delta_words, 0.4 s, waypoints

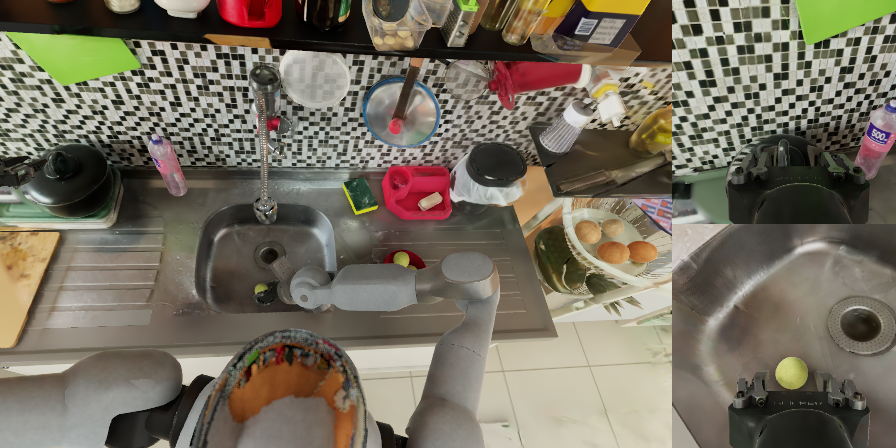R -101 1098 383, -46 85 26, 67 14 73, 58. L -602 747 548, 11 53 84, 99 0 -12, 40. Camera 1113, 10 87 49, 99 -11 0

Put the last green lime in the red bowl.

R left 1 up 1 away 1 tipaway 0 close 39 L right 0 close 1
